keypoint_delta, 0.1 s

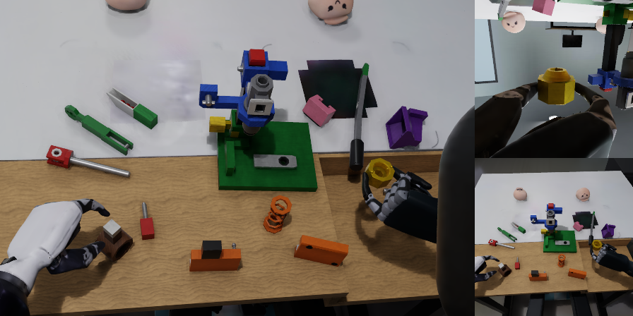R 321 710 448, -34 10 93, -94 1 -34, 39, tips -3 91 170, -5 148 186, -16 93 120, -33 96 122, -55 97 120. L -99 750 343, 61 76 22, 2 -29 96, 37, tips -1 108 159, -1 167 168, 8 104 106, 27 105 107, 46 109 110. Camera 849, 11 83 54, 99 -13 0

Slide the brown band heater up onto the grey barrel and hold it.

R500500500463501487537500513t500500500i500500500 L513484514483520489464522479t500501500i500500500
